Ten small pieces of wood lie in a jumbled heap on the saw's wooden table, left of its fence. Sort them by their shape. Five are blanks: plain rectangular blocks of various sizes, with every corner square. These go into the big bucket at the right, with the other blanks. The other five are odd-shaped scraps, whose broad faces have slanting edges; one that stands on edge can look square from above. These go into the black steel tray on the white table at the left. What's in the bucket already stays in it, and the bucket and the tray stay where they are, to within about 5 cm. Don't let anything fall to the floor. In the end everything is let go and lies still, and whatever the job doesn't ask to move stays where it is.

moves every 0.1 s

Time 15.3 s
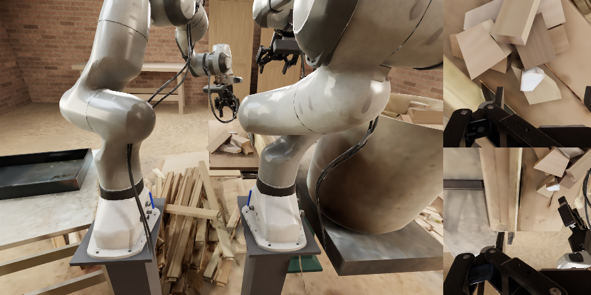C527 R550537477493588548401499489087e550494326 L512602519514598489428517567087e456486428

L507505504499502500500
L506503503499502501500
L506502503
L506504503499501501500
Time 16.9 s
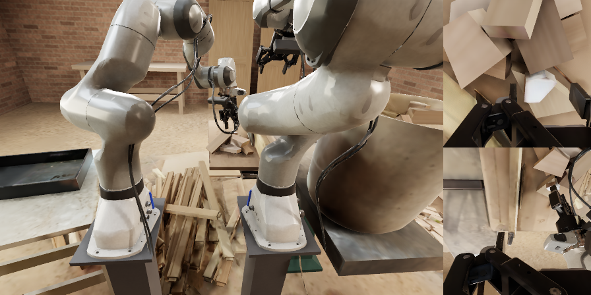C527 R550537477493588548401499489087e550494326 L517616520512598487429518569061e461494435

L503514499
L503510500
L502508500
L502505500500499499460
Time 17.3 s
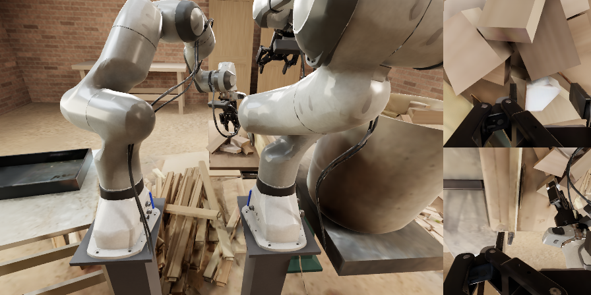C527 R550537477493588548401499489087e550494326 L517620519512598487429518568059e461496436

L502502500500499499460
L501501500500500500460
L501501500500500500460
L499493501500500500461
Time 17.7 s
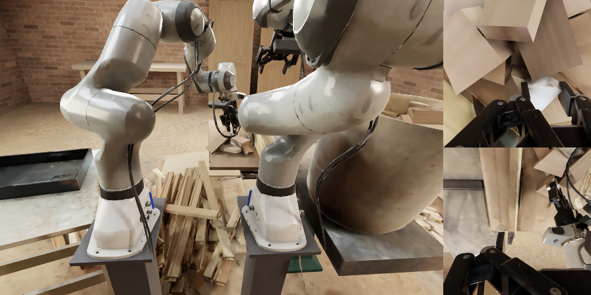C527 R550537477493588548401499489087e550494326 L518620519513598487429518568037e461495436

L498484502500500500462
L498469502500500500462
L498462501
L490455497501500500490
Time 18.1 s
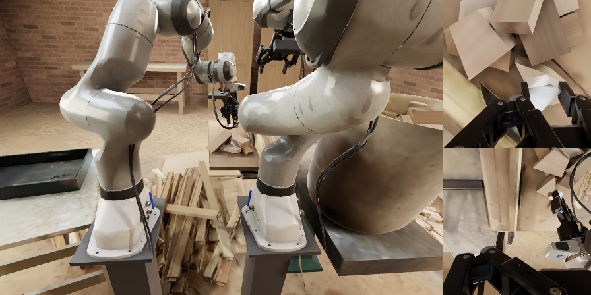C527 R550537477493588548401499489087e550494326 L517607520513598488429518568037e458490431

L482451495502500500490
L466454490505500499490
L458462486506500499490
L454470484507500498490
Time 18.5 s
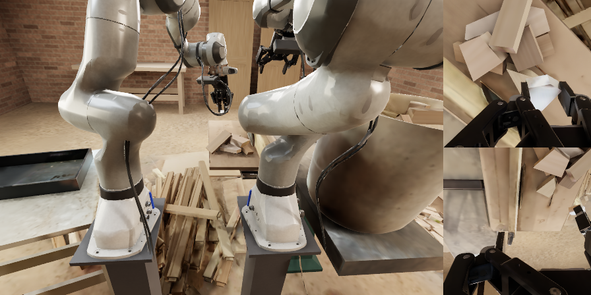C527 R550537477493588548401499489087e550494326 L503589517514599495429514569037e450477418

L457468486508500498490
L457466486508500498490
L456466485507500498490
L456468486507500498490
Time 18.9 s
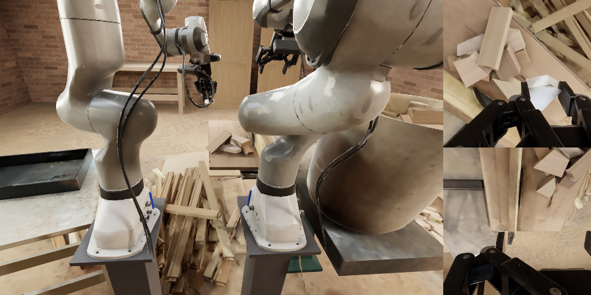C527 R550537477493588548401499489087e550494326 L484574511517598506429507571037e440468400

L457467487507500498490
L458467486507500498490
L457467486507500498490
L465473488506500499490
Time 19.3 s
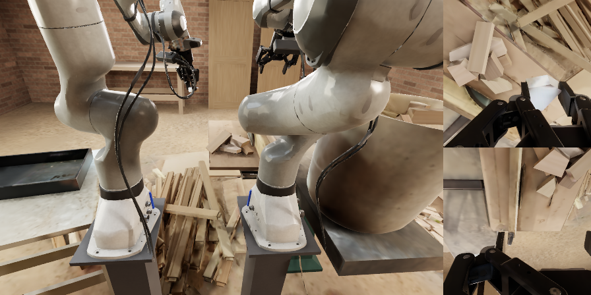C527 R550537477493588548401499489087e550494326 L466560506519597517429502571037e432465383

L472479490504500499490
L488491495
L496499498
L502502500
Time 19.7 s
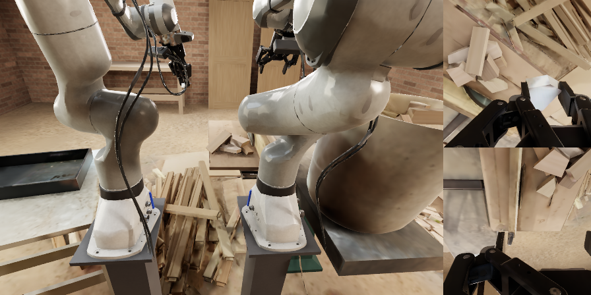C527 R550537477493588548401499489087e550494326 L461556504520596519429500571037e430465376

hold
hold
hold
R496506501499502501500 L494504499
R493512503497504501500 L487507497
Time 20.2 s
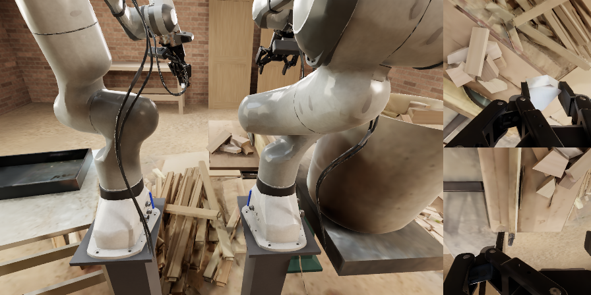C527 R549538477494588547400498491087e549493327 L459557504519596519429500571037e430465376

R487522506495507502500 L478513493
R484526508495509503500 L474515491
R482528507495509503500 L472516490
R483527506495509504500 L472515491
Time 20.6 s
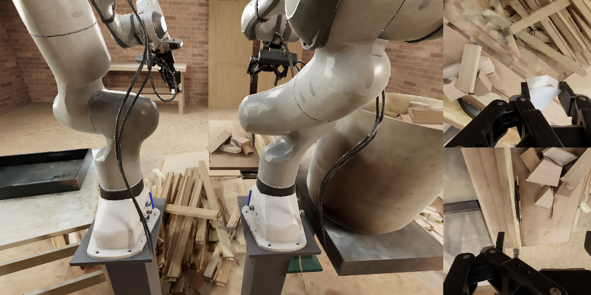C527 R542550479495591540400493504087e547486333 L448563500519596519429500571037e428465374

R483527507495510504500 L473515491
R484527508495510504500 L473515490
R483528508495509504500 L473516490
R483527507495509505500 L473515491
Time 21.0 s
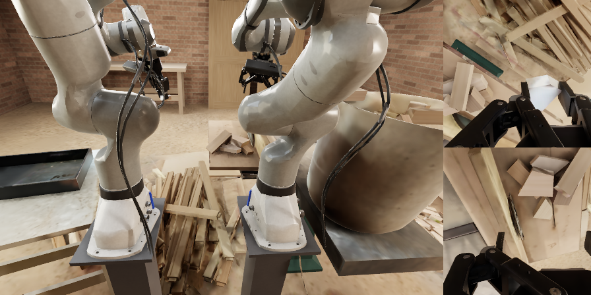C527 R535561482495594533403488519087e545479343 L436570497519596519429500571037e427465373

R482527507496509505500 L473515491
R481527507496509505500 L473515491
R482528507496509505500 L473516491
R483528508496509505500 L473516492
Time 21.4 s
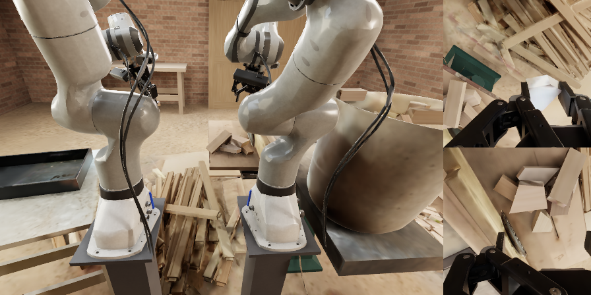C527 R528573484492596528407482534087e544472355 L424576493519596519429500571037e425465373

R482527508496509506500 L473516492
R481526507496509506500 L473516492
R481526508497509506500 L473516492
R481527508498509505500 L473517492
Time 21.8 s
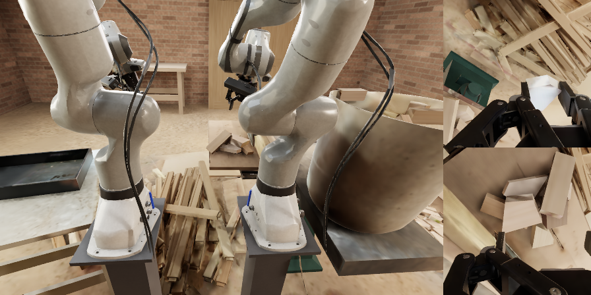C527 R521585487487596524415477547087e543467369 L412583489519596519429500571037e424465375

R480527508498509506500 L473517492
R480526508497509506500 L473516492
R479525509497509507500 L472516493
R478525509498510507500 L472516493
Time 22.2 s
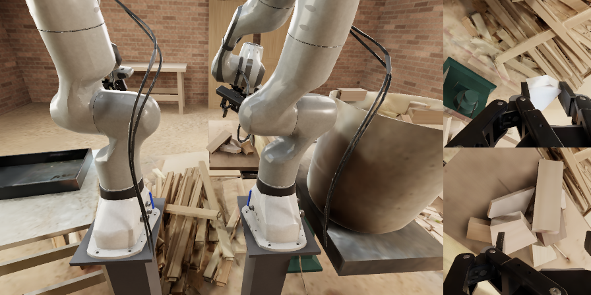C527 R513596490482596522425472560087e542465385 L400590485519596519429500571037e423466379

R479523509499509507500 L473516493
R480521508499508506500 L473516492
R489510506499504503500 L472516492
R497503503 L472516493
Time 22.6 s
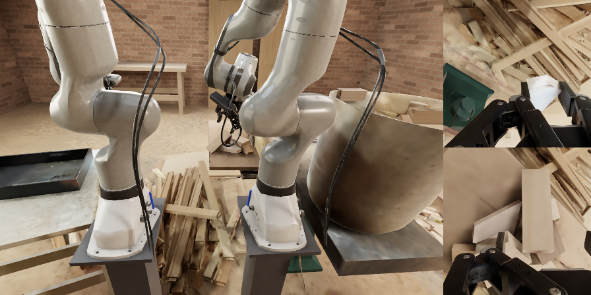C527 R506603492478595522432469566087e540465396 L388597481519596519429500571037e421466385

R502498500 L473516494
L473516493
L472516492
L472515493
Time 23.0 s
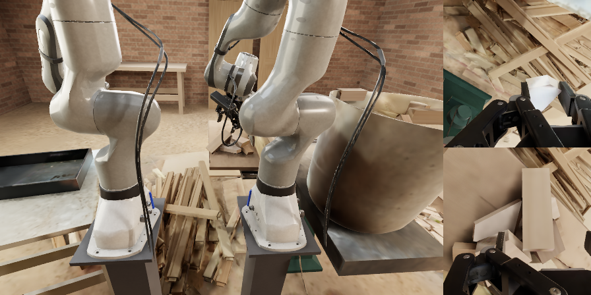C527 R507603492478595522432469567087e540465396 L376603478519596519429500571037e421467394

L472516493
L473516493
L473516493
L473515493
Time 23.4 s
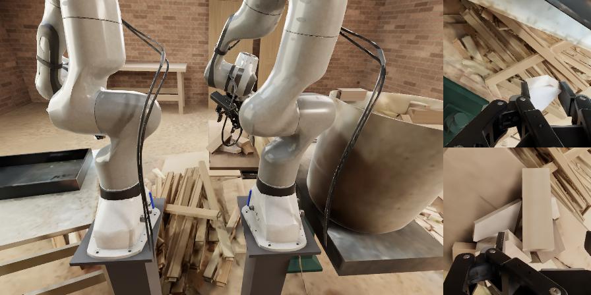C527 R507603492478595522432469566087e540465396 L364610474519596519429500571037e419470405

L472516493
L473516493
L473516494
L473516494
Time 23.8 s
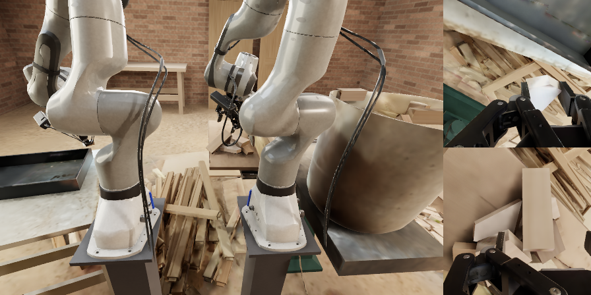C527 R507603492478595522432469567087e540465396 L352617470519596519429500571037e416475415

L473516494
L474516494
L485509497
L487507498
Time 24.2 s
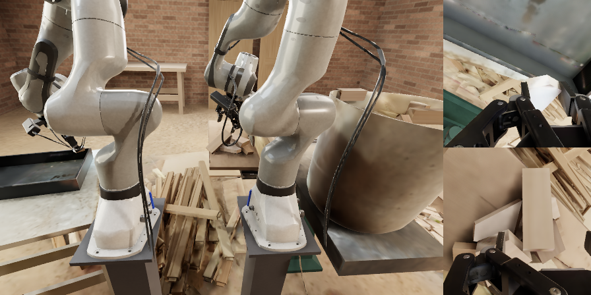C527 R507603492478595522432469567087e540465396 L343622467519596519429501571037e410481422

L487507498
L483510496
L489508498
L493504501
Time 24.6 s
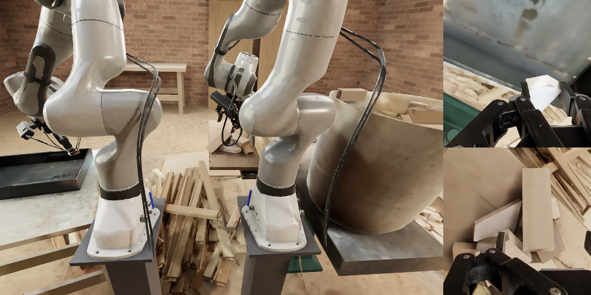C527 R507603492478595522432469567087e540465396 L337626466519596519429501571037e407484424

L494504499
L492505498
L494504499
L495503500
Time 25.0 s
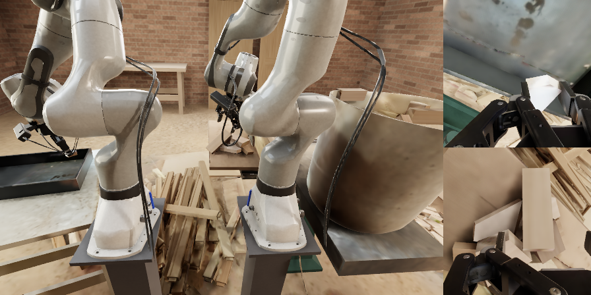C527 R507603492478595522432469567087e540465396 L334627465519596519429501571037e405485425

L495503500
L494504499
L496503500
hold
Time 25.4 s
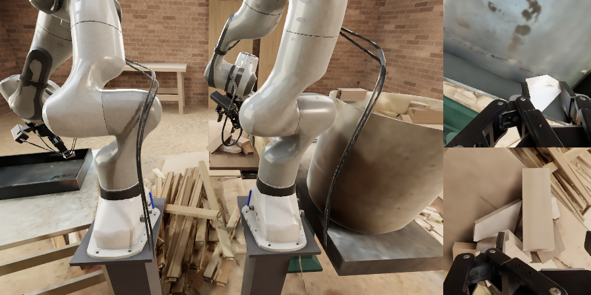C527 R507603492478595522432469567087e540465396 L332628464519596519429501571037e404487426

hold
hold
hold
R498505501501500501476 L501505501
R497509502501500501476 L501511502
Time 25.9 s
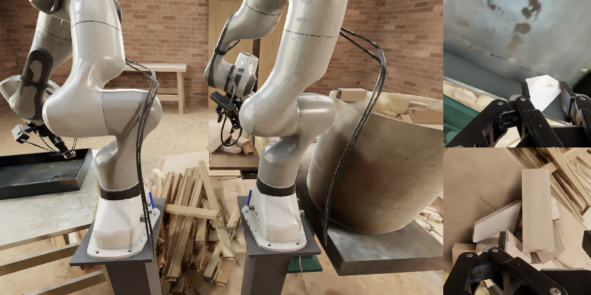C527 R506603492477595522432468566079e539466397 L333629465520596519429501571037e403487427

R496519505501499501480 L500521502
R495524508501499501491 L499527502
R494524509 L499528502
R494522508 L498525501
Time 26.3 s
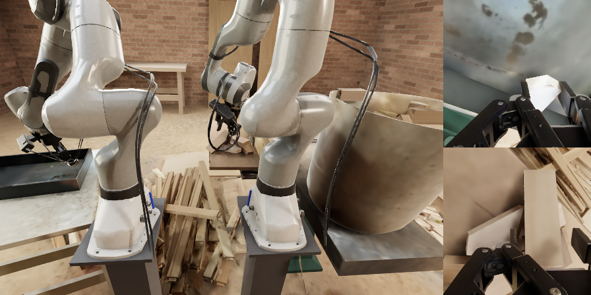C527 R504613494476594523432467566064e535468408 L333640465520596519429501571037e400493431

R495515506 L498518501
R496512505 L498514501
R497509503 L499509501
R498508502 L499508501
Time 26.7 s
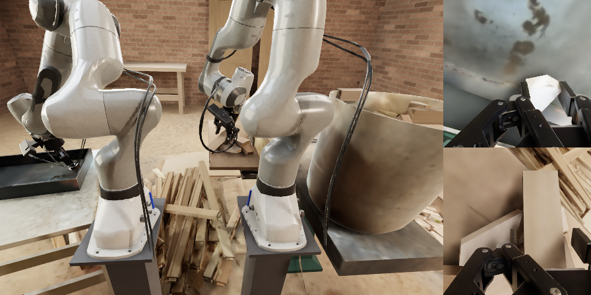C527 R503617495476594523432467566064e533470414 L333645465520596519429501571037e398497433

R499505502501500500460 L499505500500500501514
R499503502501500500460 L499503500500500500513
R500502501500500500460 L500501500500500500513
R500502501500500500460 L500500500500500500507
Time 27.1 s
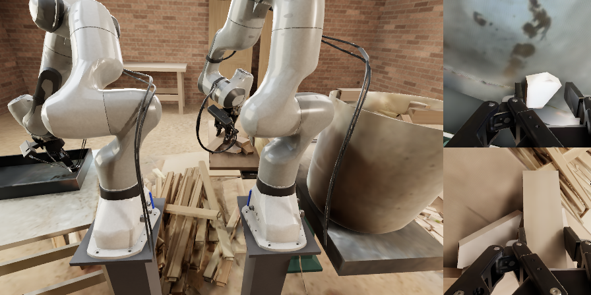C527 R503618496476594523432466565046e532470414 L333646465520596519429501571050e397497433

R502494499500500500460 L500492500
R504486497500500500460 L499484500
R505472495500500500460 L502470499
R504465494 L505463499
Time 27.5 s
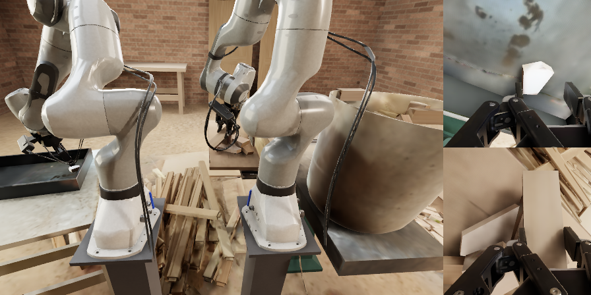C527 R504610495475594524432466565046e536468406 L333638466519596519429500571049e401492430

R505455494 L520459503498494501537
R507449495 L534459505496488503537
R520451487494498499490 L546462507495485504534
R530459479489496499490 L547465507495484504525
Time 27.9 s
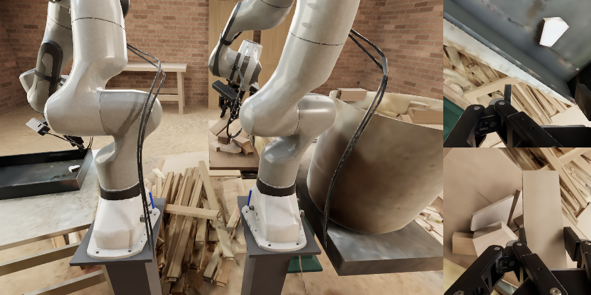C527 R509590491475595519431469565046e544465384 L347622470513598518418500557076e413478418

R539465477488495498490 L543466506494485503516
R538465478490495498490 L542467506494485503507
R521481486494497499490 L526479503497491502500
R522480486494497499490 L523482501497492502500
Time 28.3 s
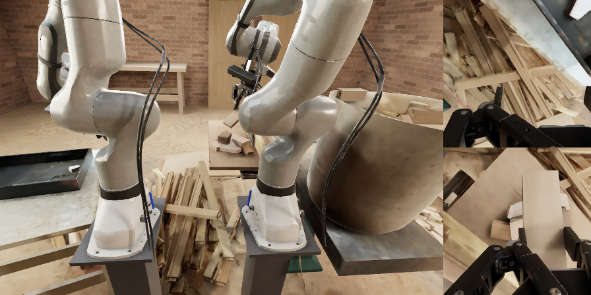C527 R522578483477597505426479564046e546467370 L361610473507599514409500541087e421469402

R513490491496498499490 L514488500497493501500
R526476486493497499490 L528478507496492502500
R515486490496497499490 L519485501497493501500
R525478486494497499490 L529477504496490502500
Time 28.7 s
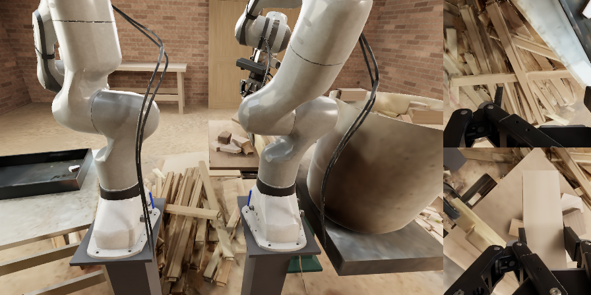C527 R531571478478598497424485563046e546468366 L370603475503599510405500530087e420467391

R530474480492496498490 L539471507495485501500
R540464474489495498490 L547464509494484502500
R539462477490495498490 L544464508494485502500
R530473481491496498490 L533473505495487501500
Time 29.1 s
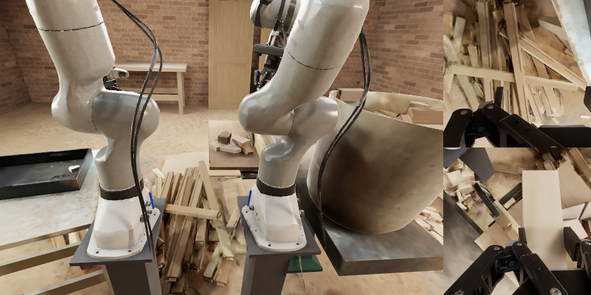C527 R546558468482597482420496559046e546469363 L388589479501600503400500508087e421466379

R524479485493497498490 L528478505495490501500
R512490494496498499490 L513489501497495500500
R504497500 L503497500
R499501501 L498502498
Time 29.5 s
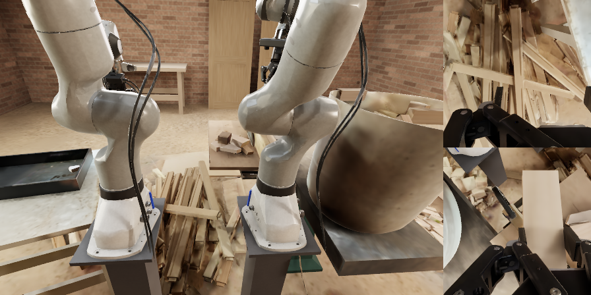C527 R551554466484596476418500558046e546469364 L393585480500600500400500501087e422466377

hold
hold
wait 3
R504495498 L507501501500498500500
R509490495 L514502502500495500500
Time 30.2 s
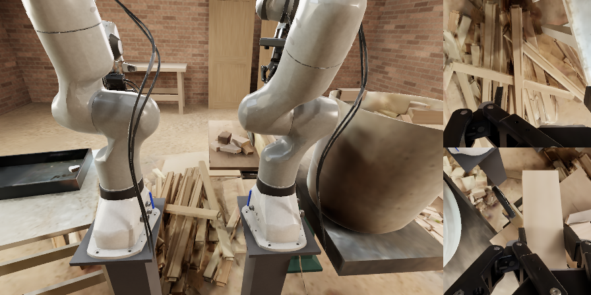C527 R551553465484596477418500558046e546469363 L395585480500600500400500499087e422466377

R517482489 L525504503500492501500
R521478486 L531504503500491501500
R522477486 L534504503500491500500
R522477487 L532504503501490500500
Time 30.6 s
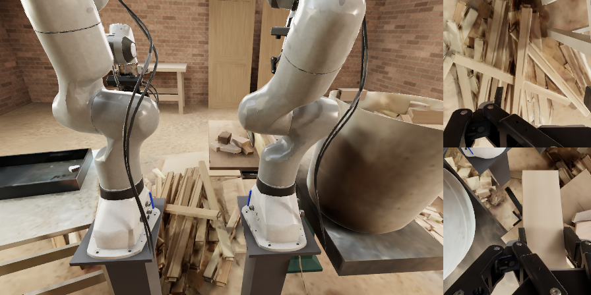C527 R559544460484596477418500558046e546470359 L408587482500600500401500485087e424465378

R522478487 L531505503501490500500
R523477486 L533505502500490500500
R522478486 L532504503500490500500
R522478486 L531504504500490500500
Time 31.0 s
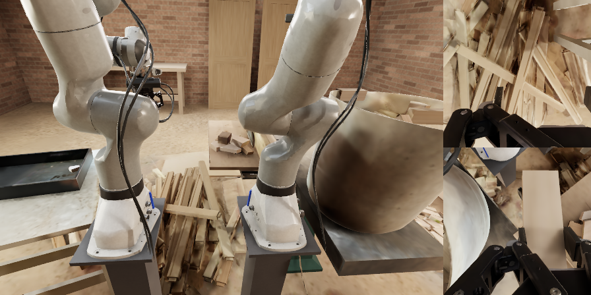C527 R569535455484596477418500558046e546471357 L422589483500600500405500470087e426465379

R523480485 L532506504500490500500
R525482483 L532506504500490500500
R526485481 L532505504500490500500
R525487481 L532505504500490500500
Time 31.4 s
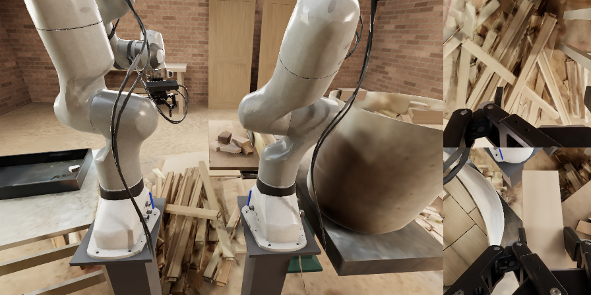C527 R579527448484596477418500558046e546472355 L436591485500600500410501456087e429465382

R526491480 L532505505499490501500
R527493479 L532505505499490501500
R527497478 L532505505500490500500
R526498478 L532504504500490500500
